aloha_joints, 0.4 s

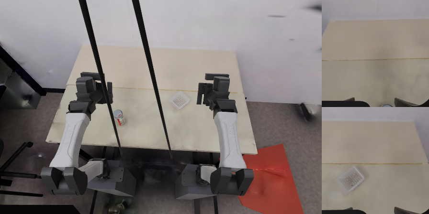R joints -1 73 72 -41 0 -1, 341 -253 265, 75 0 -66, 1 -100 1, 73. L joints 3 67 63 -33 4 3, 335 258 260, 81 -3 -59, -3 -100 0, 73. Camera -127 -39 996, 49 2 -87, 5 -100 1
[0.050, 1.164, 1.107, -0.568, 0.067, 0.054, 0.98, -0.010, 1.267, 1.256, -0.713, -0.008, -0.018, 0.99]

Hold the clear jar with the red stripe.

[0.378, 1.019, 0.591, -0.239, 0.652, 0.422, 0.98, -0.010, 1.267, 1.256, -0.713, -0.008, -0.018, 0.99]
